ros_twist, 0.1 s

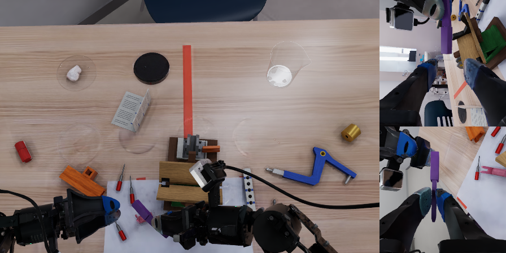R 193 54 164, 11 89 -43, 29 -44 -85, 4. L 216 121 158, 18 -97 -17, -22 13 -97, 29. Camera 125 2 814, 33 -1 -94, -3 -100 0

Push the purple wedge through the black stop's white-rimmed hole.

right_twist: {linear: {x: 0.000, y: 0.000, z: 0.000}, angular: {x: 0.00, y: 0.00, z: 0.00}}
right_gripper: {position: 0.000}
left_twist: {linear: {x: 0.007, y: -0.036, z: -0.009}, angular: {x: 0.00, y: -0.03, z: 0.01}}
left_gripper: {position: 0.031}
